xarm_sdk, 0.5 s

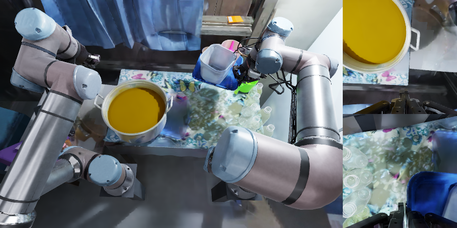R 410 -277 274, 4 15 -99, 30 94 16, 5. L 373 365 427, 46 0 -89, 1 100 0, 1. Camera -163 18 969, 50 3 -87, 2 -100 -2
right.set_servo_cartesian([409.8, -276.5, 273.9, 171.0, -0.2, 162.5])
right.set_gripper_position(47)
left.set_servo_cartesian([373.1, 364.6, 426.9, 179.7, 27.2, 179.2])
left.set_gripper_position(6)

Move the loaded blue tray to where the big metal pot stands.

right.set_servo_cartesian([401.0, -286.8, 298.0, 171.0, 0.1, 162.5])
right.set_gripper_position(0)
left.set_servo_cartesian([373.1, 364.6, 427.1, 179.7, 27.2, 179.2])
left.set_gripper_position(5)
